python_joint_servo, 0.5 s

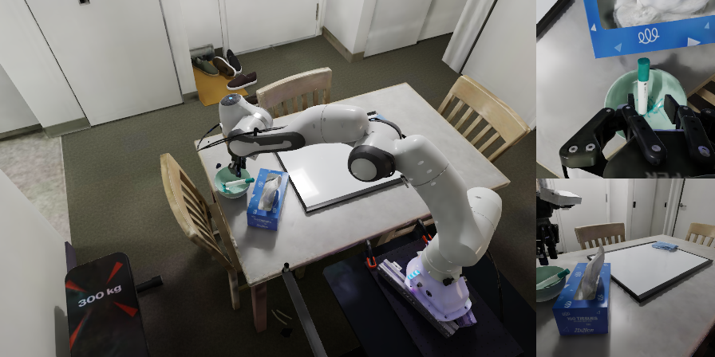R joints 30 56 11 -59 -10 111 -8, 609 461 137, -5 -4 -100, -73 68 1, 44. Camera -252 703 1210, 57 -24 -78, -38 -93 0
arm.servo_j([0.532, 0.969, 0.199, -1.021, -0.172, 1.929, -0.131])
arm.gripper.move(0.044)

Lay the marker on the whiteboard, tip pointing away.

arm.servo_j([0.553, 1.040, 0.194, -0.897, -0.183, 1.872, -0.145])
